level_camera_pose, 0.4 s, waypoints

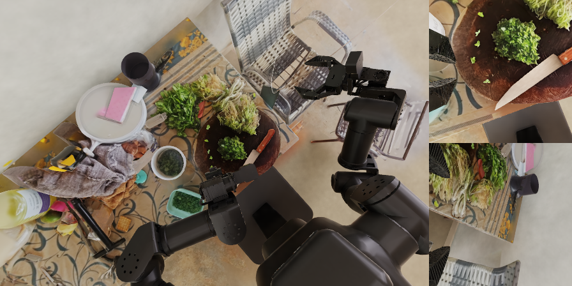R 295 751 297, -75 56 34, 43 2 90, 95. L 8 829 -81, 0 100 2, 34 2 -94, 23. Camera 1027, 0 100 6, 100 0 0
R574688324425556534543502590095 L502707230500600502534502406023

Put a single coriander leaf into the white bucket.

L511732226500600500536500407022
